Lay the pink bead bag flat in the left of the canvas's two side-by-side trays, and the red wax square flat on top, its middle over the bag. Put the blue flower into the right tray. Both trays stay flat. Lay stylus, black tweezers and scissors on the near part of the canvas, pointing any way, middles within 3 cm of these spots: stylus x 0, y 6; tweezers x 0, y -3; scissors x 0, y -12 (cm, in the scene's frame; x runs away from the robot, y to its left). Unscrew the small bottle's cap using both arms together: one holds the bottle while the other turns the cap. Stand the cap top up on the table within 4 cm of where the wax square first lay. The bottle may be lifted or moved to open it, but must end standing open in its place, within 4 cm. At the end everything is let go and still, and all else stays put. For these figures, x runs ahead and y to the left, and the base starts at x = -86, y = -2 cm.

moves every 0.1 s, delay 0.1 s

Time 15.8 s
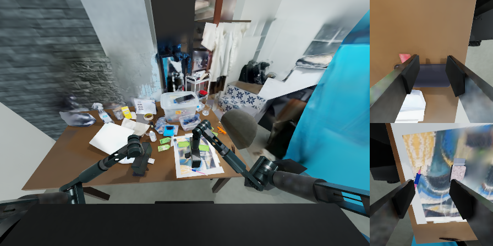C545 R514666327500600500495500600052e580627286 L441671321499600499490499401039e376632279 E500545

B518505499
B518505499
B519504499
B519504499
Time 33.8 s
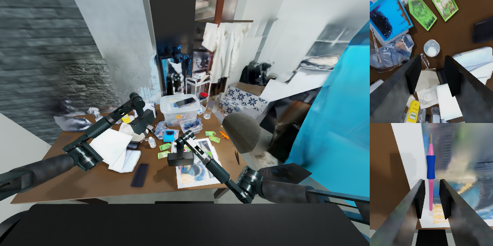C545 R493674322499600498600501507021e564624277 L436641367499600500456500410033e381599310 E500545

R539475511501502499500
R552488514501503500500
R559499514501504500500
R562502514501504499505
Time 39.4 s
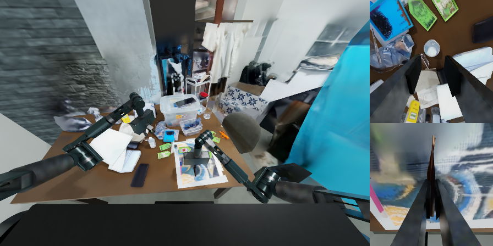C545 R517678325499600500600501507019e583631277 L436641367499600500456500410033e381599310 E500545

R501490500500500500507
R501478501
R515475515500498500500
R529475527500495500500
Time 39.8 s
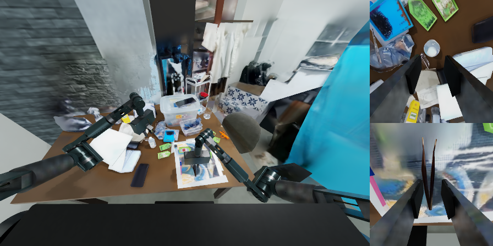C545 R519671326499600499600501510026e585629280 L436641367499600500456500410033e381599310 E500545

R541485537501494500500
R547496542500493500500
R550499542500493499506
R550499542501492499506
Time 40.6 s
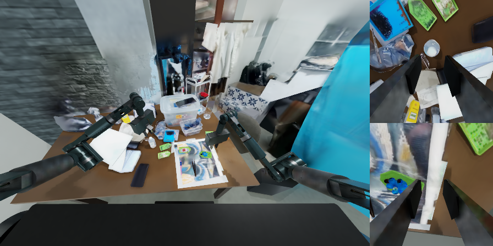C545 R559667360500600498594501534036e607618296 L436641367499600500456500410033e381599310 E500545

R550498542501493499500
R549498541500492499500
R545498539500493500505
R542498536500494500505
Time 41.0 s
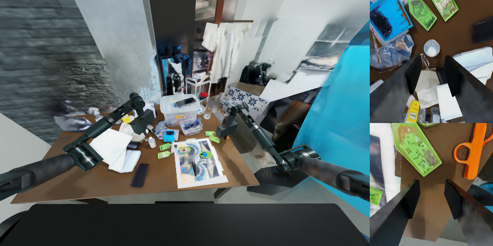C545 R579666378500600499589500546040e614609302 L436641367499600500456500410033e381599310 E500545

R531498525500496500500
R519498516500498500500
R509500508
R502500502
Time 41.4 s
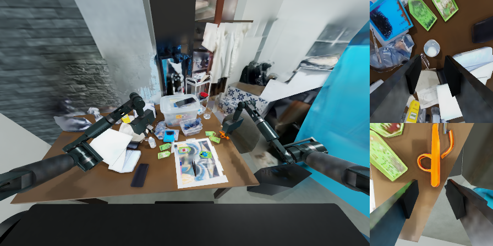C545 R590666386500600499587500549041e616604306 L436641367499600500456500410033e381599310 E500545

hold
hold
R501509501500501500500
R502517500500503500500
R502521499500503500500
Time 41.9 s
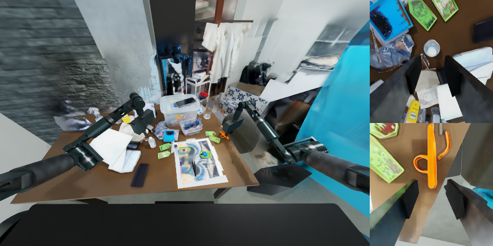C545 R590668387500600500588500548041e616604306 L436641367499600500456500410033e381599310 E500545

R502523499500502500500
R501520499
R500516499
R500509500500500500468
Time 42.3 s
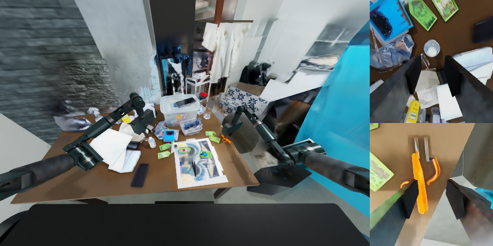C545 R592678383500600499589500546041e616609302 L438645365499600500455500411033e382603309 E500545

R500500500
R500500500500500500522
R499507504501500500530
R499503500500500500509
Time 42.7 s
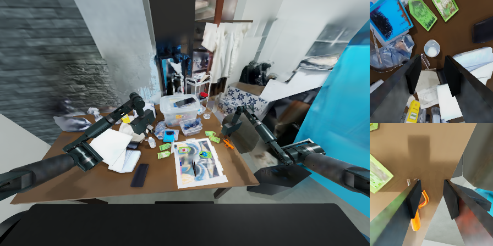C545 R593680385500600501589500545042e616610302 L437645365499600500455500411033e382603308 E500545

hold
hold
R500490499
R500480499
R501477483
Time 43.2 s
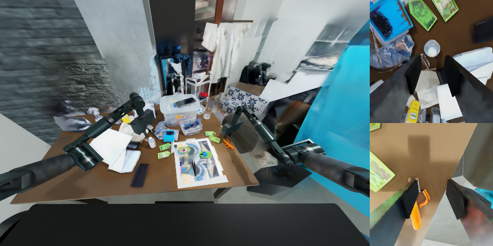C545 R592677383500600500589500546042e618611300 L437645365499600500455500411033e382603308 E500545

R505476466
R508488457
R507498452500499500500
R506502463
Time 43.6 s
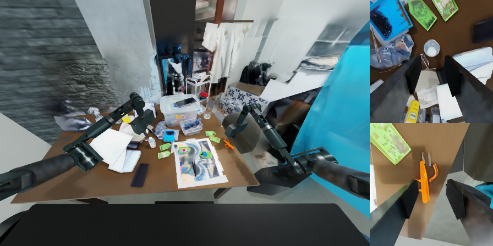C545 R592665369499600501588500547042e626612296 L436641367500600500456500410033e381599310 E500545

R505502476
R503501488
R501501498
hold
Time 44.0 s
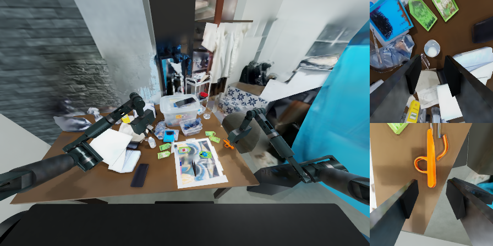C545 R594669360500600500588500547042e632619287 L438645365500600500455500411033e382603309 E500545

hold
R501509498
R501517497500502500500
R501522496
R501523497499501500500
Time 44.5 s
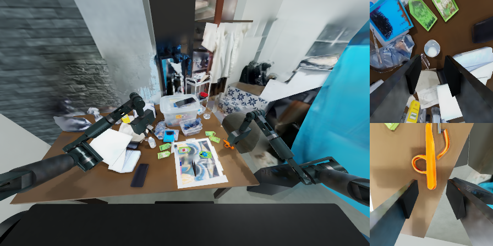C545 R595675359500600500589500545042e632621285 L437645365500600500455500411033e382603309 E500545

R500520498
R500517499
R500510499500500500468
R500503499500500500468
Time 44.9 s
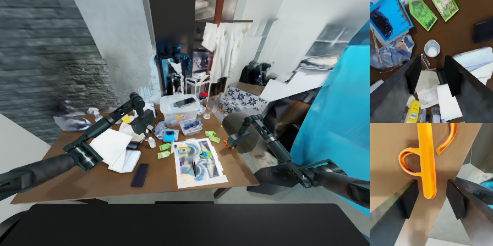C545 R596681359500600499590500544020e632622283 L437645365500600500455500411033e382603309 E500545

R500501500500500500489
R500501500500500500490
R500500500500500500490
hold
R499490500
R499479500
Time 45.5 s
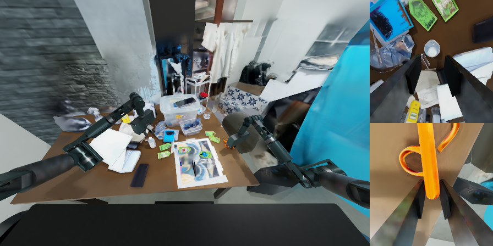C545 R595681358500600499590500544020e632622283 L437645365500600500455500411033e382603309 E500545

R485476487500494500490
R470475475501487500490
R460488467500482500490
R455499462500480500490
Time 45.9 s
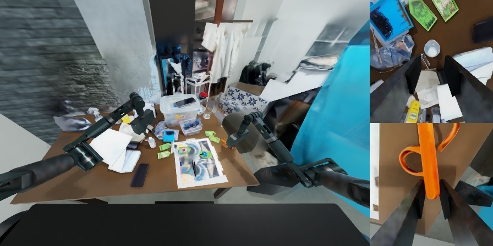C545 R584671350500600500581500559020e631623283 L438645365500600500455500411033e382603309 E500545

R453502459500480500490
R453502459500480500490
R453502460500480500490
R453503460500480500490
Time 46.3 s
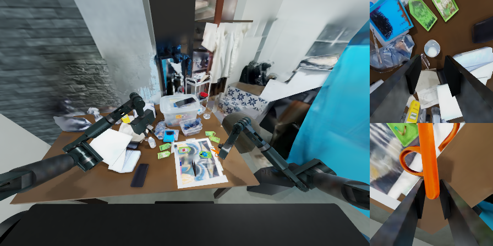C545 R564672332500600500559500580020e626626281 L437645365500600500455500411033e382603308 E500545

R464512470500485501490
R476521479500489501490
R489523489500495500490
R497521496
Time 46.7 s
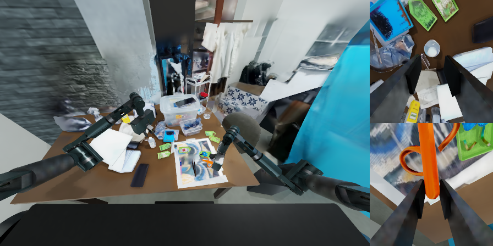C545 R552679322500600500545500590020e622629279 L438645365500600500455500411033e382603309 E500545

R501512499
R501503499
hold
hold
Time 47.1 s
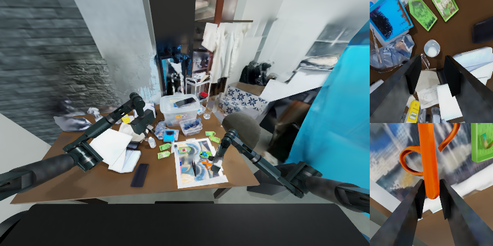C545 R552681322500600500545500589020e621630277 L438645365500600500455500411033e382603309 E500545

R500501500500500500515
R500501500499500500515
R500489500
R500478501
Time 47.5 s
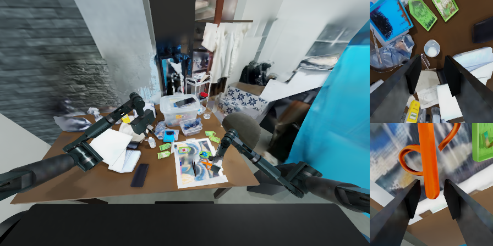C545 R553680321500600498545501590034e621630278 L438645365500600500455500411033e382603309 E500545

R484469506503500505500
R469462511506500511500
R453476515509500517508
R441492519511500522508
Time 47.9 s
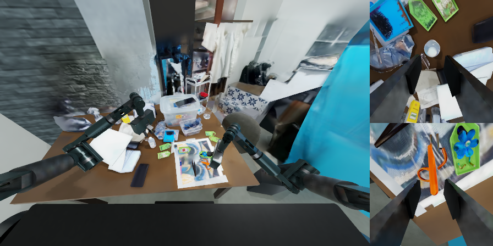C545 R540666327484598509545499589040e618630279 L437645365500600500455500411033e382603308 E500545

R439497517510500523508
R440497517510500522506
R440498516510500522507
R440498516510501522506
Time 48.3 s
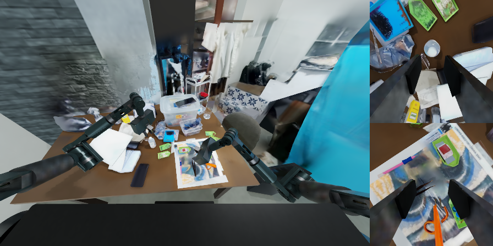C545 R512665336451584525545500589052e612636272 L438645365500600500455500411033e382603309 E500545

R440499517510501522507
R439499516510500522506
R439499516510500522507
R439499516510500523505
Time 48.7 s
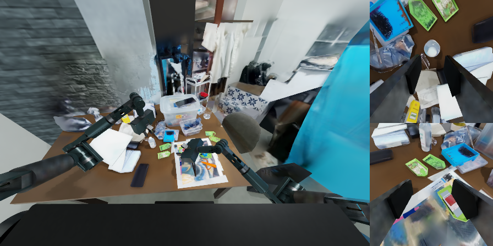C545 R485662345426556539546499589063e603640265 L438645365500600500455500411033e382603309 E500545

R440501517510500522507
R445500512509499520506
R467503510505500512500
R469513517
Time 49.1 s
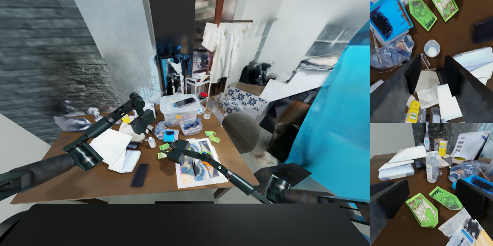C545 R464662351414527544546501589070e591639266 L437645365500600500455500411033e382603309 E500545

R456515521e442489507
R463509515
R476505509
R489503505
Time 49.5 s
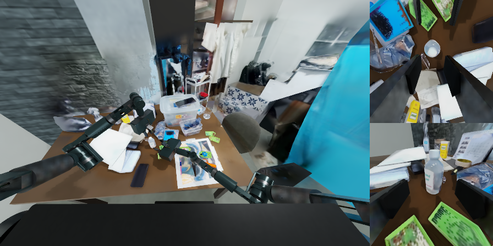C545 R449667357414527544546500589070e576636268 L437645365500600500455500411033e382603308 E500545

R497501501
hold
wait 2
R493504505 L501504499
R485507508 L502506499
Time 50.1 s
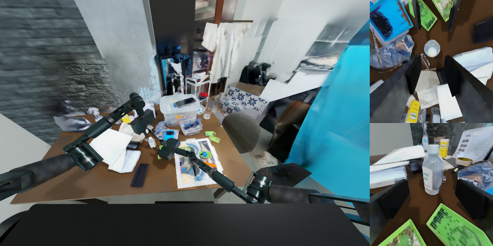C545 R448669359415527544546500589070e570634268 L438646365500600500455499411033e382603308 E500545

R480506509 L502508499
R479506510 L503510498
R480505509 L502509498
R482504508 L502506499
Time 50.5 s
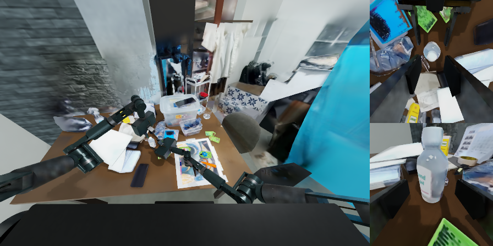C545 R440672363415527544546500589070e560627271 L439649364500600500455500411033e382604308 E500545

R490501504500500500464 L501503500
R497503503502500498464e504492515
R499502500501500500486
R499501499500499500490
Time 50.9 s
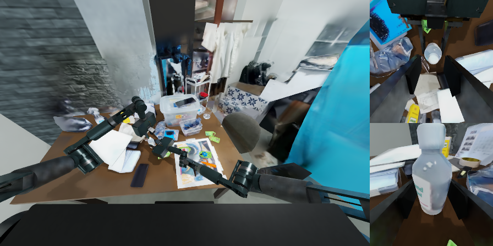C545 R437671364414526545546501589044e558623277 L439650364500600500455500411033e382605307 E500545

R500501500500500500490
R500501500500500500490
hold
hold
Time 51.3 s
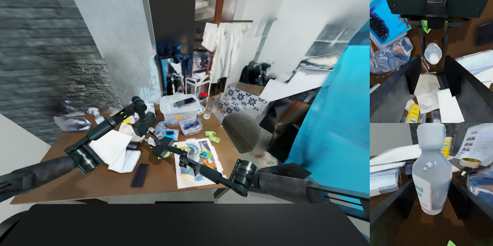C545 R437671364414526544546501589044e558622277 L439650364500600500455500411033e382605307 E500545

L498510499
L497519498
L498521498
L499519499
L499511499500501500476
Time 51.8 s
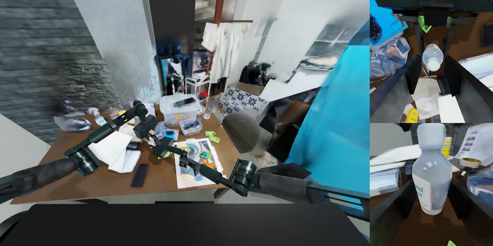C545 R437671364414526544546501589044e558622278 L439658363500600500455500411033e381608305 E500545

L499503499500501500476
L499501500500500500489
L500501500500500500489
L500500500500488500489
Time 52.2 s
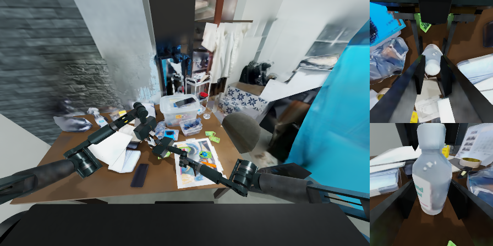C545 R437671364414526544546501589044e558622278 L439658363500600500455500411021e382609304 E500545

L500500500500476500490
L500501500500464500490
L500501500500454500490
L501500499500449500490
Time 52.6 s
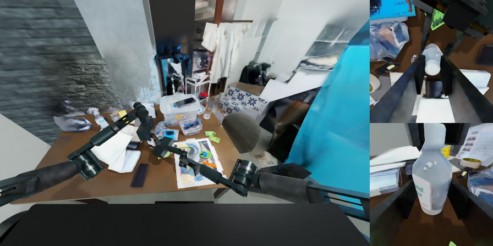C545 R436671364414526544546501589044e558622278 L438658364500600500508500400021e386613303 E500545

L502500499500446500490
L503500499500446499490
L502500499500446499490
L502500499500446499490
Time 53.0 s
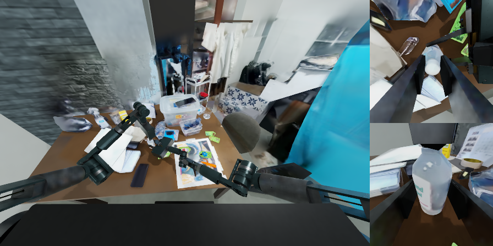C545 R436671363414526544545501589044e558622277 L437658364498600501582502442021e395619299 E500545

L503499499500446499490e531513490
L503499499499446499490
L504499498499446499490
L503499498500446499490
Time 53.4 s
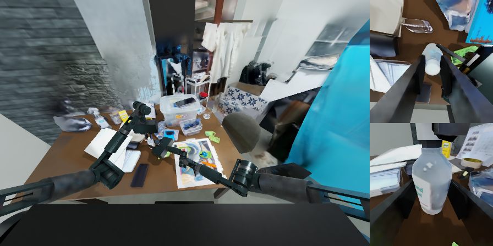C545 R436671363414526544545501589044e558622277 L436657364498600501597502526021e407623295 E500545

L504499498500446499490
L504497498500450499490e515500497
L503495499500454499490e508499500
L501497500500476500490
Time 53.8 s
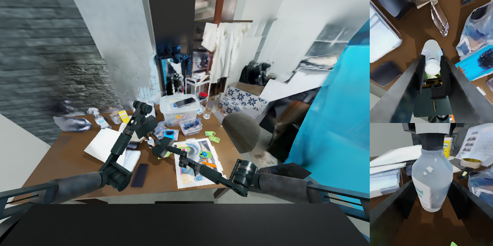C545 R436671364414525544546502589044e558622277 L437655363498600500548501588021e415624293 E500545

L502500500500496500490
hold
hold
hold
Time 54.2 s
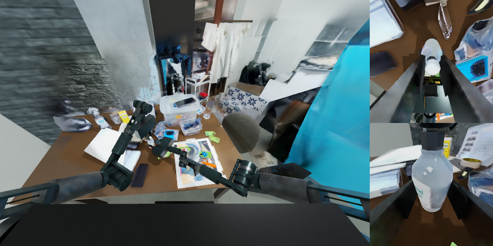C545 R436671364414525544546502589044e558622277 L438655363499600500545500589021e417624293 E500545

hold
R500500500500500500522
R500500500500500500522
R500500500501500500507 Le485499505
Le481499506
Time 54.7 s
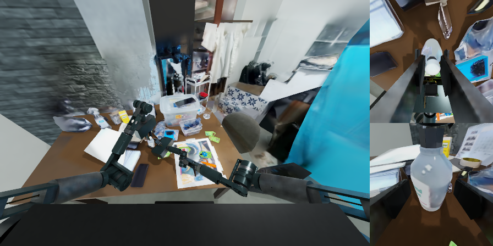C545 R437671364414526544546501589066e560623278 L439656363499600499546501589021e416624293 E500545

R508497495 L497501500
R517493491
R532491484 L501490498500498499490
R544487480 L501479498500496499490e486491512
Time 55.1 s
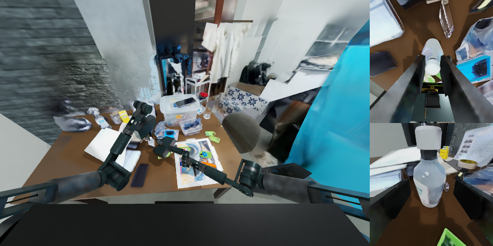C545 R444667360414525545547502588066e574626281 L438654362499600500544501590021e413625293 E500545

R552488480500499497500 L504487479500493500490e487504498
R557489484499499495500 L506498458500490501490
R559490488499498493500 L511514447499490500490
R560492492498499493500e563447540 L512524443500489499490
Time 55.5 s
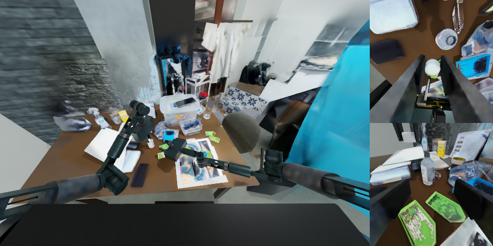C545 R467662353416532543546502589066e606619293 L441651348499600500531500595021e412630286 E500545

R560491493499499493500 L512533443500489499490e491532453
R560491493499499493500 L512539445499490500490e486528452
R556492494498500493500 L508539452499491501490
R552492494498500494500 L509538459499492500490
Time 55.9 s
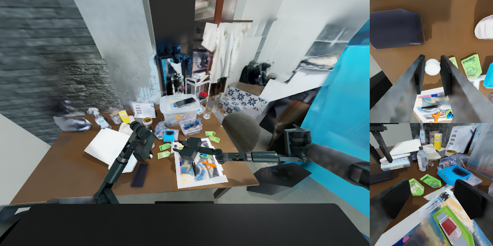C545 R493658349419542541546501589066e628599303 L445666326499600501513499599021e411641267 E500545

R536493496499499496500 L506535472498496500490
R524496498e515475504 L503531484
R511498499e505483504 L502526492e480504491
R502500501 L502524495e480503495
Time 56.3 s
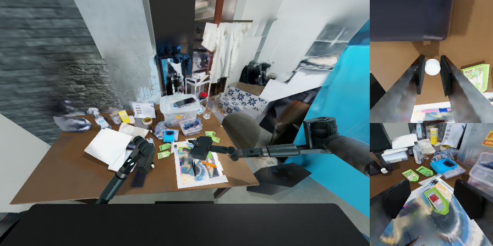C545 R505656349421545541546500589066e638587305 L446679319499600500509500600021e409646256 E500545

L500513497
L501504496
L502502497
L502502497
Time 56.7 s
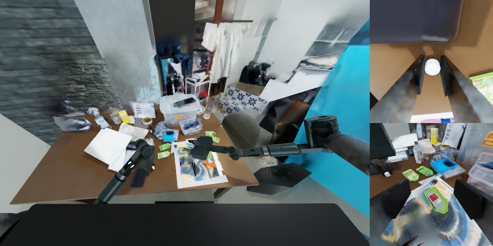C545 R505656349421545541547501588066e638586305 L446682319498600500509500600021e405646255 E500545

L502501497
L502501497
L501501498
hold
hold
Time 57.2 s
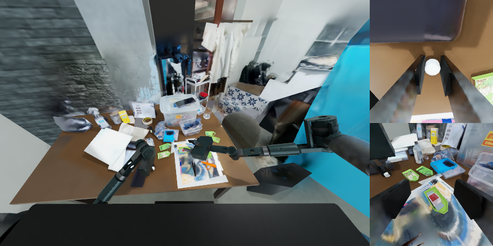C545 R505656349421545541547501588066e638586305 L446682319499600500509501600020e405646255 E500545

hold
hold
Re498496503 L500501500500500499515
Re498496503 L500501500500500500515
L500492500
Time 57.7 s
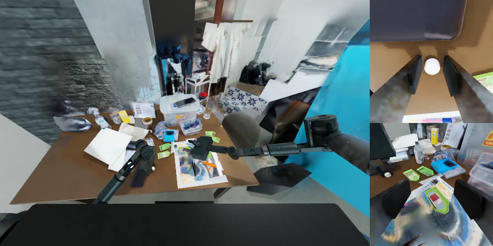C545 R505656348421545541546500589066e638585305 L446682319499600499510501600035e405646256 E500545

L501483500
L501474501
L500467501e503496517
L501474502e500496515
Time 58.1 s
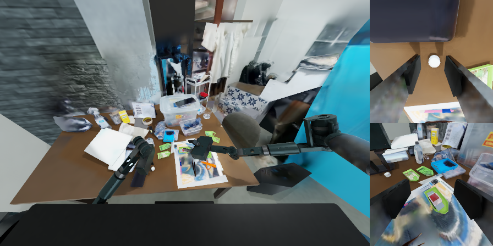C545 R504656348421545541546500589066e637585305 L446671318498600498509502600035e407645259 E500545

L501482502
L500491501
hold
hold
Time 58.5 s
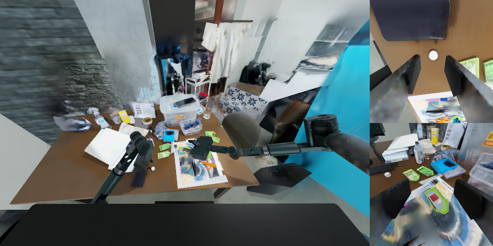C545 R504656348421545541546500589066e637585306 L446667318498600499509501600035e407644263 E500545

hold
hold
hold
hold
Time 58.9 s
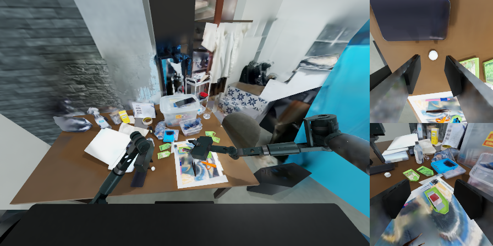C545 R504656348421545541546500589066e637585306 L446667318498600499509501600035e407644263 E500545

hold
hold
hold
hold
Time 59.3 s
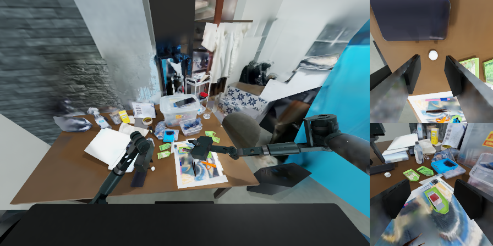C545 R504656348421545541546500589066e637585306 L446667318498600499509501600035e407644263 E500545

hold
hold
hold
